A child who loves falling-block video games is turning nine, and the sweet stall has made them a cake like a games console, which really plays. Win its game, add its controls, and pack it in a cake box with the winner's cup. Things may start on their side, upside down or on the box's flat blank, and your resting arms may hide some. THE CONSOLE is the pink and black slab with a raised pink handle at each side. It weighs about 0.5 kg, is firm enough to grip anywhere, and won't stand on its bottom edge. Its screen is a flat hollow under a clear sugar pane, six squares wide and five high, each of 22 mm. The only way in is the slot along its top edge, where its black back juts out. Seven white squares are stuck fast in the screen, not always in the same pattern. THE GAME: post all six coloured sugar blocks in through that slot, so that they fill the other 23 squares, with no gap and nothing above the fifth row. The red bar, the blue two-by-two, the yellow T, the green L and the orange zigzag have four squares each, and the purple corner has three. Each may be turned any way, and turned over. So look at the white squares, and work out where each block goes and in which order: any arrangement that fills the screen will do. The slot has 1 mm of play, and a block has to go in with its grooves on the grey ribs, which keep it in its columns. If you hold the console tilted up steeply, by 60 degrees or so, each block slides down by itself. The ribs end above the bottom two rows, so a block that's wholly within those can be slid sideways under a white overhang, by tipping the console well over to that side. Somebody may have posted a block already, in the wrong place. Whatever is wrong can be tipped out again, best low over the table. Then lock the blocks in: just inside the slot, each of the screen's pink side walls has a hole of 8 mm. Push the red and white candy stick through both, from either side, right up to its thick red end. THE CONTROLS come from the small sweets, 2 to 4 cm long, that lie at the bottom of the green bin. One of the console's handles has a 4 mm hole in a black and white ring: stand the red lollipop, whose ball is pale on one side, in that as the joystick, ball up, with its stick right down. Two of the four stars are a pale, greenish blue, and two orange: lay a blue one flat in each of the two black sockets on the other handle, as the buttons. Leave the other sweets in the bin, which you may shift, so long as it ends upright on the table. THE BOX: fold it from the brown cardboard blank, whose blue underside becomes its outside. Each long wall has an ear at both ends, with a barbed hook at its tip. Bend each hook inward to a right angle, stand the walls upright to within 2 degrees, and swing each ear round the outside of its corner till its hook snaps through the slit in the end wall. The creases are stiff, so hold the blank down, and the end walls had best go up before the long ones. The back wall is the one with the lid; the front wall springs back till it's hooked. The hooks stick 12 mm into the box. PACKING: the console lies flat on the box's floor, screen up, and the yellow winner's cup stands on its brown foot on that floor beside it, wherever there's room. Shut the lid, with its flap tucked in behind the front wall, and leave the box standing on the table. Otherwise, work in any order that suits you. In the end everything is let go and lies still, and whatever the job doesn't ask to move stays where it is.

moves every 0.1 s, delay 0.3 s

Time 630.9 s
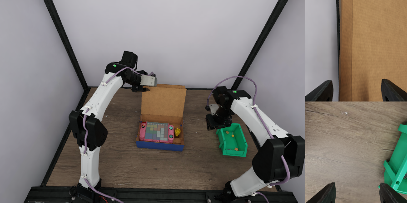C547 R578664353499600508598500518042 L495632399557570544495556417047

R500502500 L510492503504503497500
R500502500 L509492503504503497500
R500502500 L508493503503503498500
R500503500 L507494502503502498500
R500502500 L507494502503502498500
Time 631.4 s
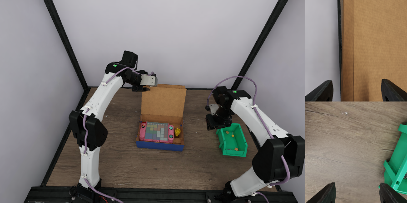C547 R578664353499600508598500518042 L496631399557569544495557418047

R500502500 L507494501503502498500
R500502500 L506495501503502498500
R500502500 L506495501502502498500
R500502500 L506495501502502498500
R500502500 L506495500502502499500
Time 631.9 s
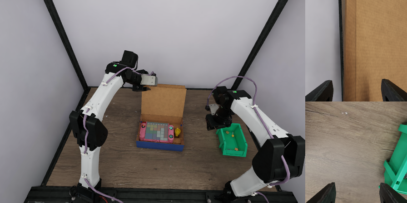C547 R578664353499600508598500518042 L496631400558568545495558419047

R500502500 L506496500502502499500
R500502500 L506495500502502498500
L506496501502502498500
L506496501502502499500
L506496500502502499500
L506496500502502499500
L512501502504502498506
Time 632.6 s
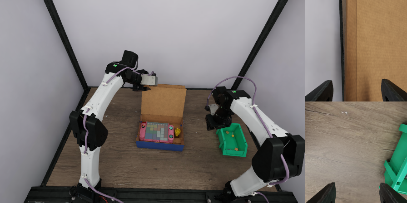C547 R578664353499600507598500518042 L497631400558568545495558419047

L517506504505502498506
L517507504505502498500
L516502505506502498500
L512494508507500498500
L511495508506499498500
L508497507505499499500
L508501506503499499500
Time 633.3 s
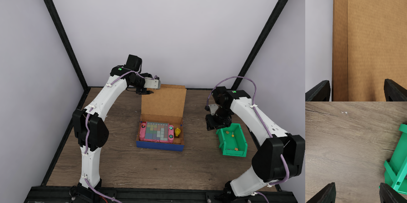C547 R578664353499600507598500518042 L501636400560567544492559419053

L507503507
L507506508
L508509509
L509510508
L507508507
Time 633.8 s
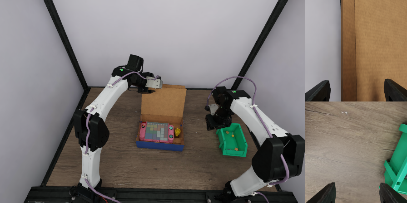C547 R578664353499600507598500518042 L503635402561565546493562422053

L505505506
L503502505
L503502505
L503502505
L503502505
